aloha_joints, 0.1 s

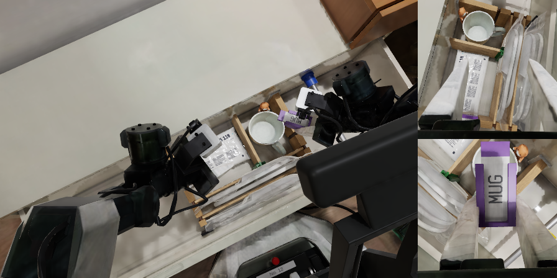R joints 25 106 -38 -35 2 -31, 327 -148 34, 30 37 -88, 74 -67 -3, 34. L joints -25 101 -52 -20 -31 46, 330 65 107, 6 -76 -65, -96 -22 17, 59. Camera 251 119 762, 17 -7 -98, -40 -92 0
[-0.444, 1.759, -0.911, -0.343, -0.541, 0.807, 0.60, 0.428, 1.853, -0.667, -0.608, 0.040, -0.546, 0.34]

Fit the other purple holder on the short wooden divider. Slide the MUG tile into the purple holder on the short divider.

[-0.397, 1.668, -0.737, -0.465, -0.465, 0.688, 0.61, 0.438, 1.936, -0.579, -0.816, -0.050, -0.401, 0.00]
